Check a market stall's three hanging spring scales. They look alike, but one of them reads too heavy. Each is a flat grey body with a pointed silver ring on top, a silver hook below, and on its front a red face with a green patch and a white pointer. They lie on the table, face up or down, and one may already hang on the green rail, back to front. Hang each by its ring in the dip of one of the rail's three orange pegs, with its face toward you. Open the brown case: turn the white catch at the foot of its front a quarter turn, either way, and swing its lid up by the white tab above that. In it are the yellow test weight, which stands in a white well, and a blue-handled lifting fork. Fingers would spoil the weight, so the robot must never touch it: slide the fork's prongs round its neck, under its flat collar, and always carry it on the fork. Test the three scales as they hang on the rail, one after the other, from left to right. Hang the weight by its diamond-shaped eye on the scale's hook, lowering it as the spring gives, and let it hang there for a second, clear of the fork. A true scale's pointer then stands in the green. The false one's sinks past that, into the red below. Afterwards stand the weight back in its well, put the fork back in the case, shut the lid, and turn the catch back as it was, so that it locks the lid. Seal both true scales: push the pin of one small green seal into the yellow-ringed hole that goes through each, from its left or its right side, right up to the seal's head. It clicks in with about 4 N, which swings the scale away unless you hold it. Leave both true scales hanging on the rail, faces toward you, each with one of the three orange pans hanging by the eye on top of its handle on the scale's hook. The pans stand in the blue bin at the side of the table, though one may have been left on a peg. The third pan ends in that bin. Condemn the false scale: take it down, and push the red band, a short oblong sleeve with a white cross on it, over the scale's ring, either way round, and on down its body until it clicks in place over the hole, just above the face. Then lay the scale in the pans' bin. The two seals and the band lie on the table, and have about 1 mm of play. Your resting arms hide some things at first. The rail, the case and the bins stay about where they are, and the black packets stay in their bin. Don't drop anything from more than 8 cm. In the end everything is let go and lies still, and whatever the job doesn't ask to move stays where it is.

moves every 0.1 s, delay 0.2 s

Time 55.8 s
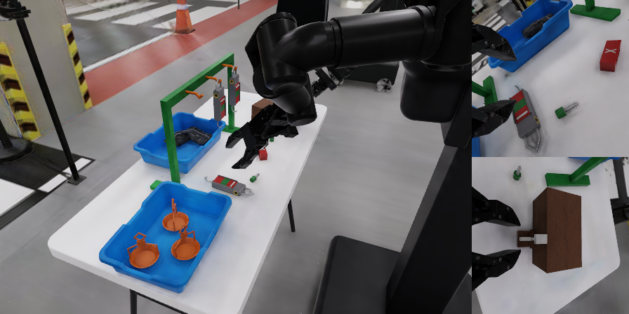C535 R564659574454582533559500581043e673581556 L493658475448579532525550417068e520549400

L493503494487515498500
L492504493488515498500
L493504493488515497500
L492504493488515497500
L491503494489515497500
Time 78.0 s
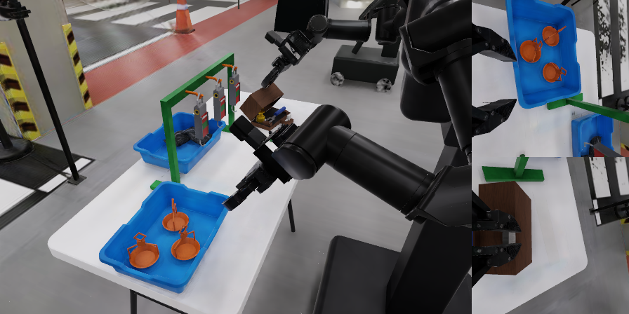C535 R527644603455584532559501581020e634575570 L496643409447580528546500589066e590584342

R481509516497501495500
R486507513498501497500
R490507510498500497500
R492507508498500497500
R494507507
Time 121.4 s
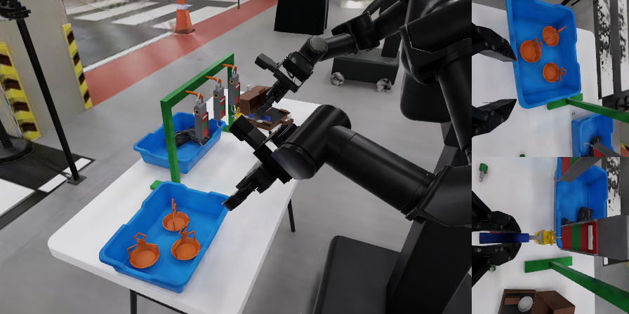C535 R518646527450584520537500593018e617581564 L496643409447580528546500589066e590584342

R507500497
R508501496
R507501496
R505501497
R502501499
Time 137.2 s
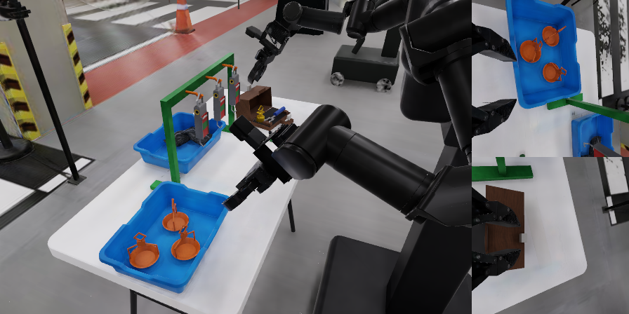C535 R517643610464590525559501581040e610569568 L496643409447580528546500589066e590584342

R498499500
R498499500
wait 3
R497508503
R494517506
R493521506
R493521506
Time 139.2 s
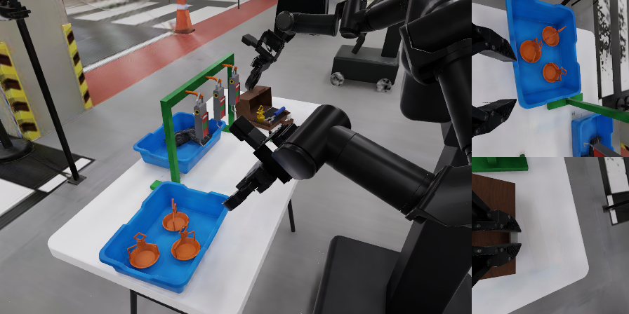C535 R513652613464590525559501581020e607569566 L496643409447580528546500589066e590584342

R527483480504499506500
R527488479504499505500
R527492478504499505500
R528495478504499505500
R529500477504499505500
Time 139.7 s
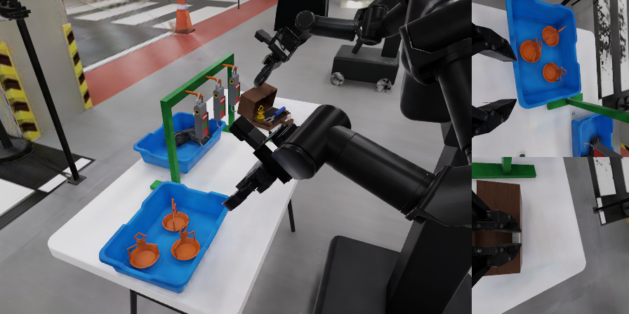C535 R524645606457585531560501580020e627575570 L496643409447580528546500589066e590584342

R530504477503499504500
R531509476503499504500e543503493
R530512477504499504500e540502491
R530517477503499503500
R530520477503499503500
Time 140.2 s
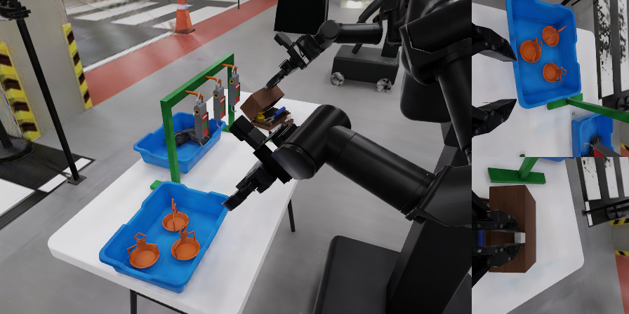C535 R537644596448577537559501581020e650576569 L496643409447580528546500589066e590584342

R529525478503500503500
R528528479502500503500
R526531481502500503500
R524533482503500504500
R518525487
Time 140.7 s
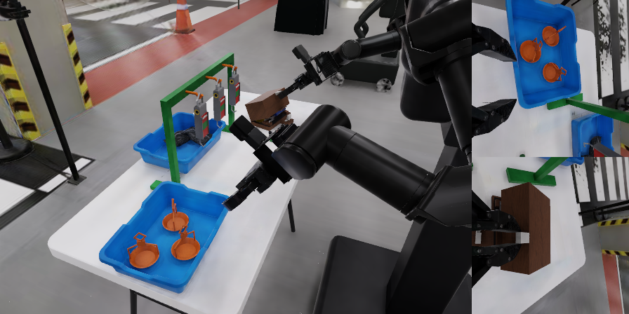C535 R548652587441569543559501581020e665577564 L496643409447580528546500589066e590584342

R512517492
R502503499500500500515
R501502499500500500515
R501501499500500500511
hold
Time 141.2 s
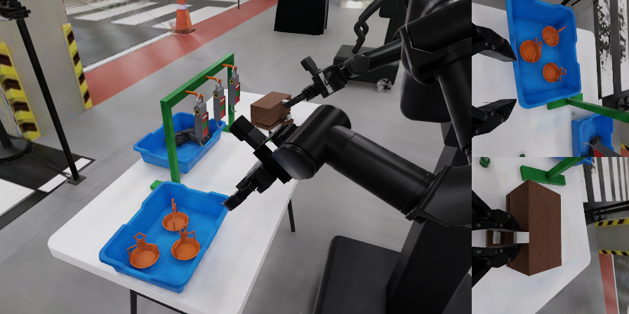C535 R554660583439566544559500581030e669579560 L496643409447580528546500589066e590584342

hold
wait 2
R507491495500496499500
R514482490501492498500
R511486494503487498500
R507497496503483497500
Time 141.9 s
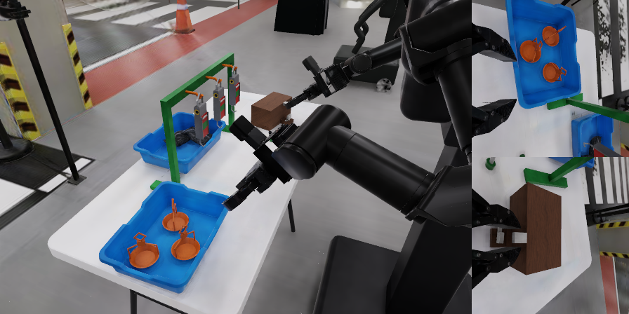C535 R556658582438567542556500583033e670576561 L496643409447580528546500589066e590584342

R506503501504482497500
R505504504505482497500e498479510
R506506504504482496495e497482509
R505505504504482497500
R505505505505482497495
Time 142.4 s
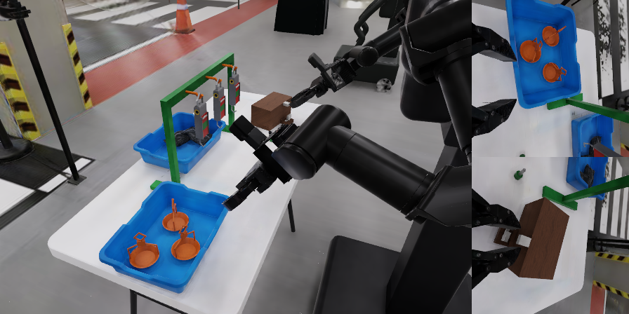C535 R559657580430568522523492597033e671561569 L496643409447580528546500589066e590584342

R506506504505481497500
R505506504504481497500
R505506505504482496500
R503504505504482497500
R501502505505482498500
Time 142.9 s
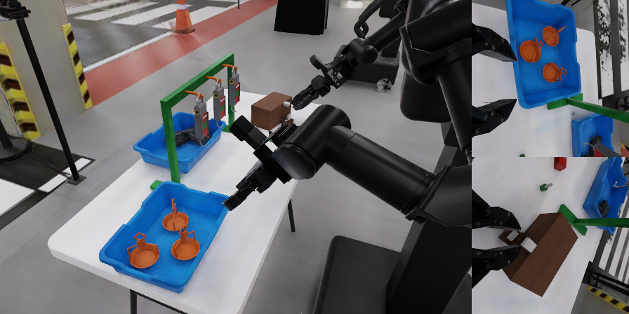C535 R562660580429571502487485598028e668556573 L496643409447580528546500589066e590584342

R502504506505482498495
R501503505504482498495
R500503506504483498494
R499503506504482498500
R498503507504482498500
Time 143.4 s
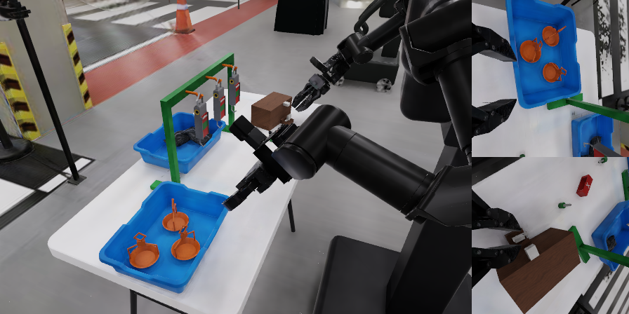C535 R563663581436574483453479586023e666559573 L496643409447580528546500589066e590584342

R496502509504483499500
R493501509504484499500
R492502509504485499500
R492500507503490500500
R494499505501497500500
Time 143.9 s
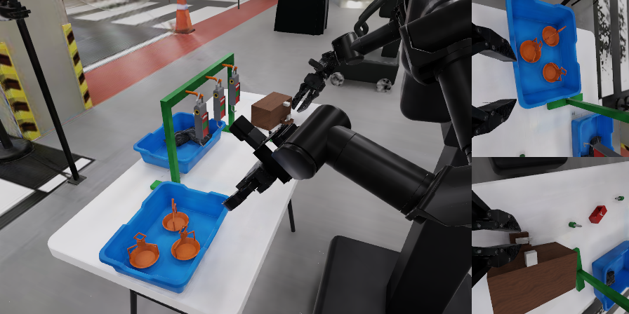C535 R563665583447579468426477564022e661567571 L496643409447580528546500589066e590584342

R497498503
R498499502
R499499501
hold
hold
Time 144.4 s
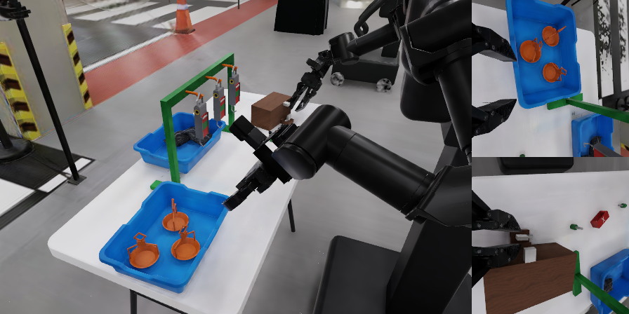C535 R562665584448579467425476561022e658571570 L496643409447580528546500589066e590584342

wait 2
R495506497
R491512494
R493510494
R494508496
R494507497
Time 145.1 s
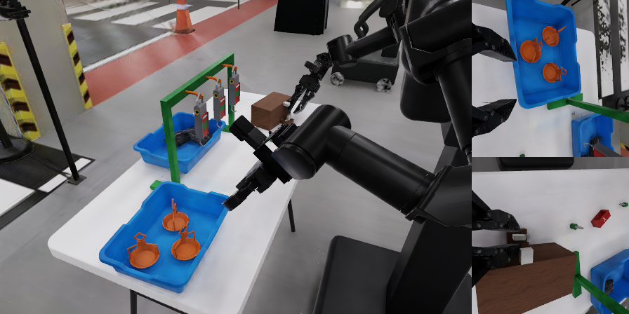C535 R560668582448579467425477562022e657573569 L496643409447580528546500589066e590584342

R494507495
R495506497
R496506498
R497505498
R497504498
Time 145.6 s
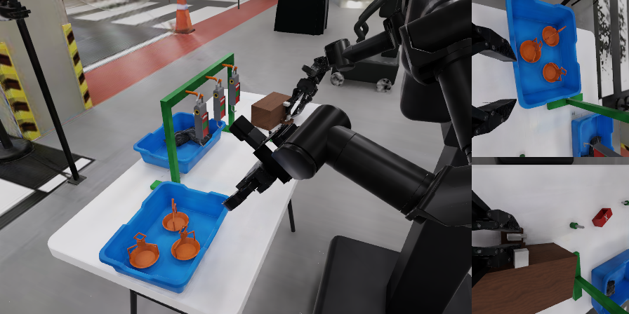C535 R557672581448579467425476562022e654577568 L496643409447580528546500589066e590584342

R497502498500501500488
R498500499500501500488
R500499499500500500491
hold
hold
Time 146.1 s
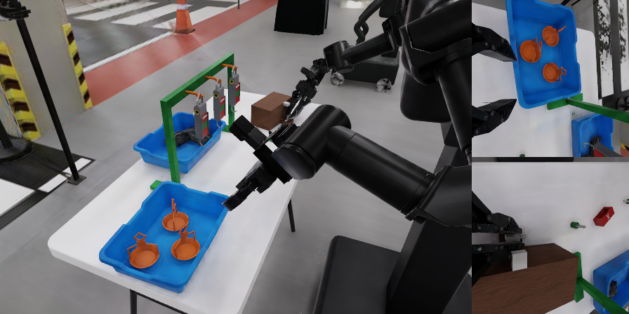C535 R557673580448579468425477562014e654577567 L496643409447580528546500589066e590584342

hold
R499499500497507500506
R499499500495515499500
R500500500494518498500
R500499499494518498500
R500500499495518498500
R500500499496517498500
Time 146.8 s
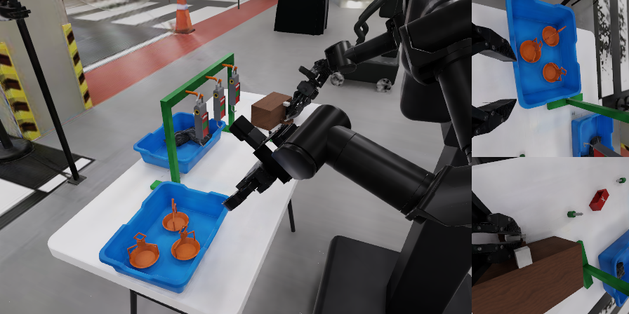C535 R556673580443578474443485581013e658576567 L496643409447580528546500589066e590584342

R500500499496517498505
R500499499496518499500
R500499499496518499500
R500500499496518498500
R500500499497518498500e507512488
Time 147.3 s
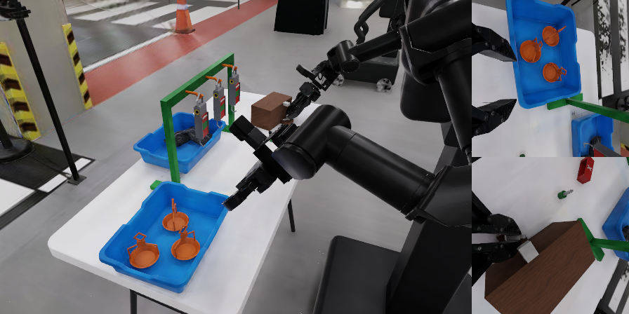C535 R556673581439579489473493596011e663576565 L496643409447580528546500589066e590584342

R500500499497518499500e507515486
R500499498497519499500
R500500499498519499500
R499500499498519499500
R499500498498519499500
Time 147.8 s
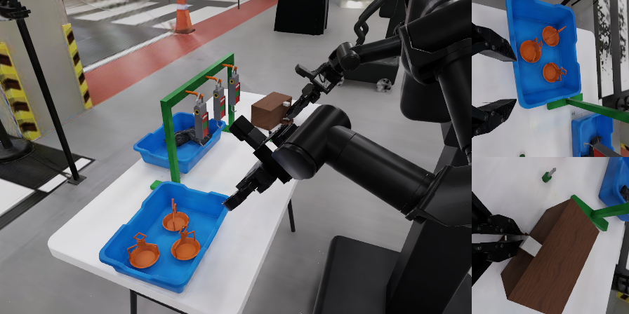C535 R557673581440580504504498600010e666581560 L496643409447580528546500589066e590584342

R499500498498518499500
R499499499498518500500
R499499499499519500500
R499499499499519500500
R498499499499519500500
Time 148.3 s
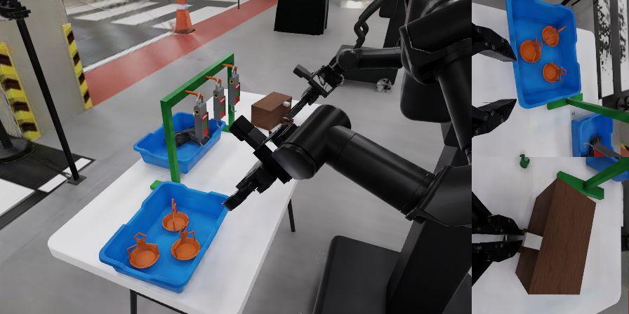C535 R557673581448582524542500591009e665592549 L496643409447580528546500589066e590584342

R498500499499519500500
R498500499499511501519
R498500498499502501519
R499500499500500500515
R500500499500500500506
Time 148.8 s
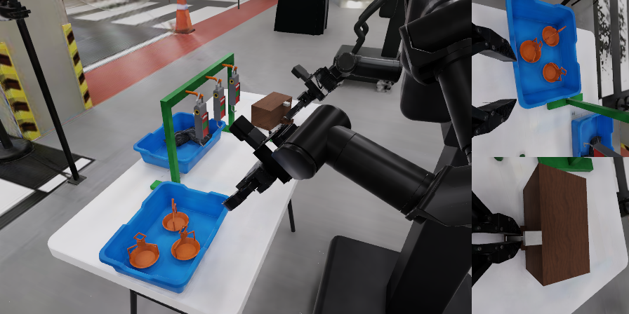C535 R557673581455582535562501579022e662601538 L496643409447580528546500589066e590584342

hold
hold
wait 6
R508484491
R517467483501499501500
R508475478504497506500
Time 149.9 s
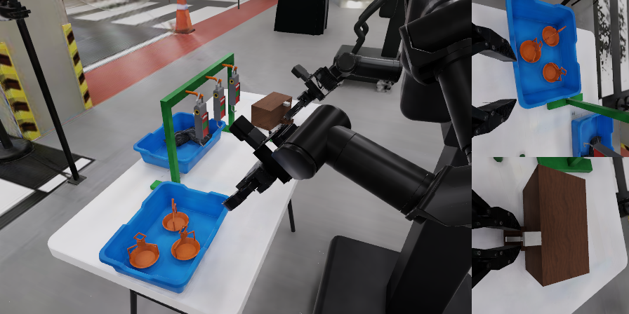C535 R558671579455582535562501579028e664600537 L496643409447580528546500589066e590584342

R498492476506496510500
R491506467506494512500
R488510466507494512500
R488514464507494512500
R488515465507493512500
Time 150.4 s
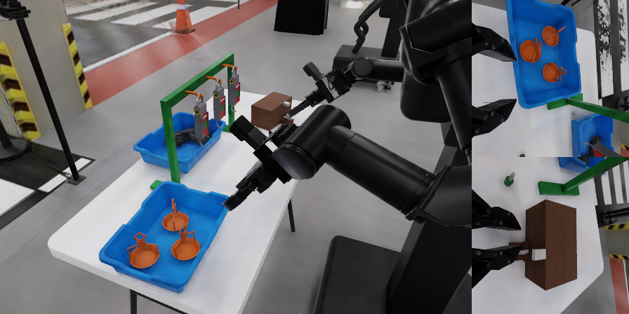C535 R557664569440569540556502583028e674598531 L496643409447580528546500589066e590584342

R489516465506493512506
R488515467506494512506
R489514470506495511506
R490512475505496510500
R491509481504496508500
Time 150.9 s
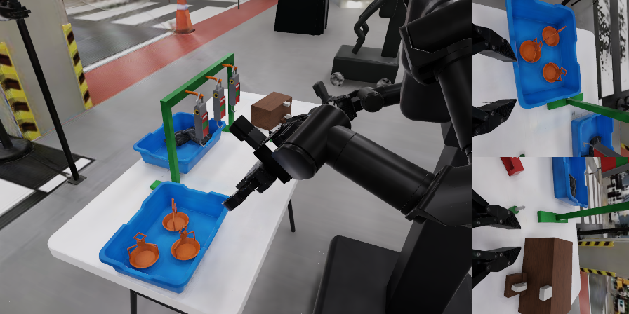C535 R549669551420545540545502589033e676600520 L496643409447580528546500589066e590584342

R495507490503498504500
R495504493503499503500
R494502492503498504500
R495504491502498504500e491504504
R496503494502499503500e492503507
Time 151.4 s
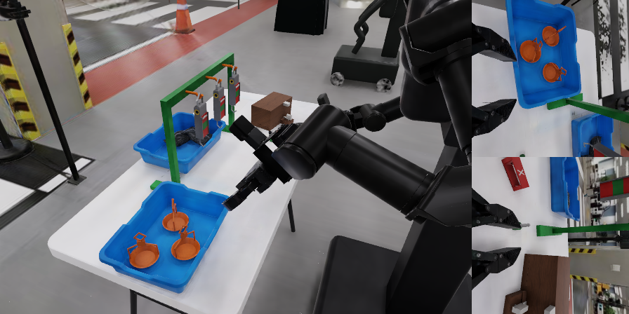C535 R546672545414535538541501591034e672603516 L496643409447580528546500589066e590584342

R495503494502498503500
R495502494502498503500
R496503494502499503500
R496501495501499503500
R498501497e495501506
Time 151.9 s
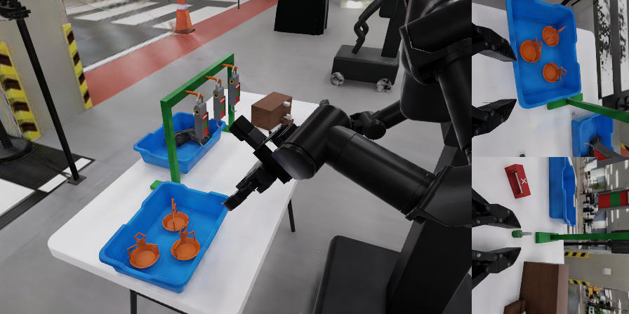C535 R544673541411527537538500592034e668605516 L496643409447580528546500589066e590584342

Re497500507
R498499500
hold
R499499502
hold
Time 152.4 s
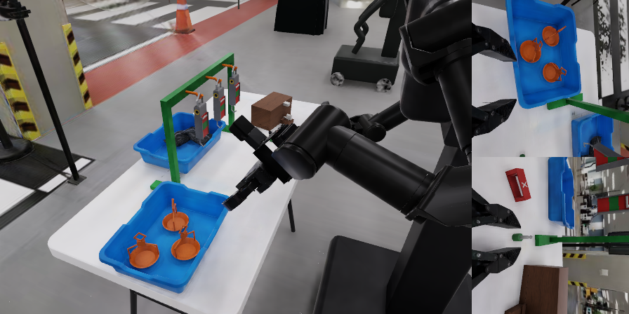C535 R544674540411526536538501593034e666606517 L496643409447580528546500589066e590584342

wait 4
R492504503
R486506505
R486504504
R489504503
R491505502e489502508
R492503502e490502509
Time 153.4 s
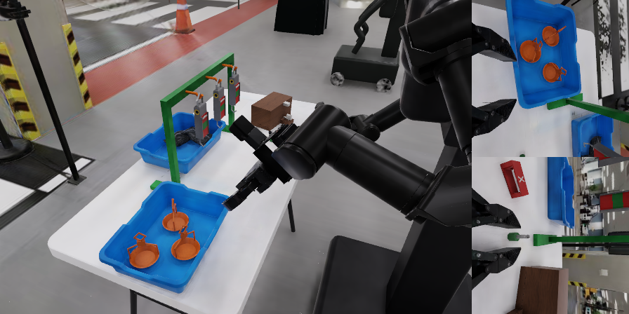C535 R539675542411526536538500593034e662607517 L496643409447580528546500589066e590584342

R492502501
R493503501
R494503501
R495502501
R495502501e493500507
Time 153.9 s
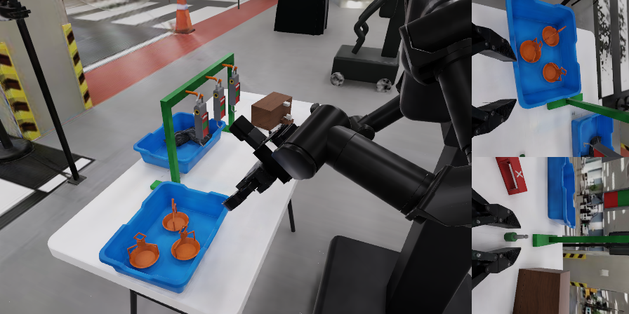C535 R535677544411526536538500593034e657608520 L496643409447580528546500589066e590584342

R497501500500500500475e495500507
R498500498501499500475
R500500498500500500481
R500500500500500500492
R500500499500500500492
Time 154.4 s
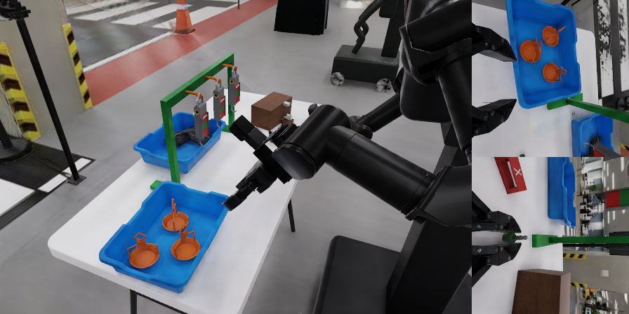C535 R534678544411526537538500593018e656608522 L496643409447580528546500589066e590584342

R500500499500500500492
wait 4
R500498500500498495490
R500496499501496491490
R501495499501493487490
R501497498501492485490
R501496499501492485490
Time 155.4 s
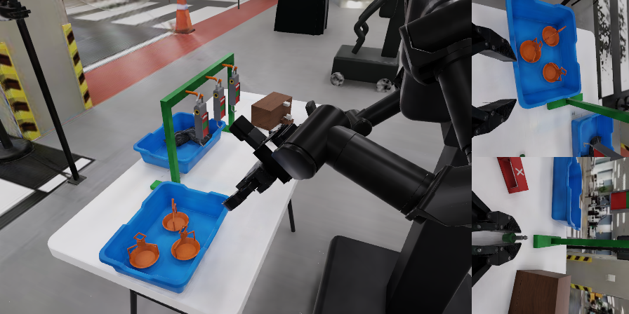C535 R534677544413537532533495594018e659606527 L496643409447580528546500589066e590584342

R501497498501492485490
R500497500502492484490
R500498500502492484490
R500498500502492484490
R500499501502492483490
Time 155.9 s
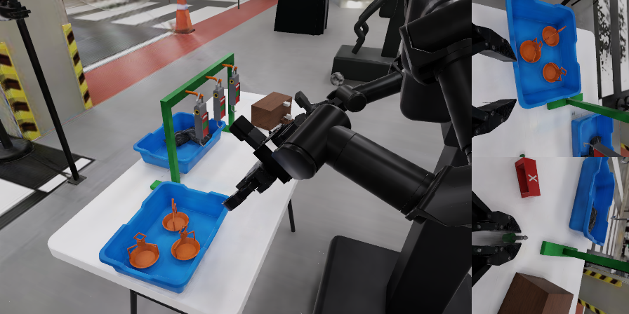C535 R535677543424561522516485598018e659600540 L496643409447580528546500589066e590584342

R500499500501492483490
R500499500501491484490
R500499501502491484490
R500499501502492483490
R499499501502492483490
